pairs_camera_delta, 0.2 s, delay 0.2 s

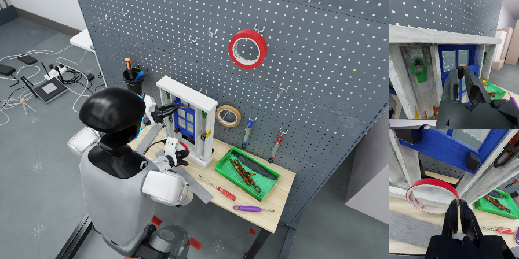R -33 97 1111, 62 -25 74, 78 17 -60, 4. L -71 -88 982, 90 -41 11, 39 71 -58, 13. Camera 1014, 0 -64 -77

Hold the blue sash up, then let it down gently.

R: position x=+49 y=+24 z=-36 rotation rx=+0.8 ry=+1.8 rz=-0.5 grip=-4 | L: grip=-13
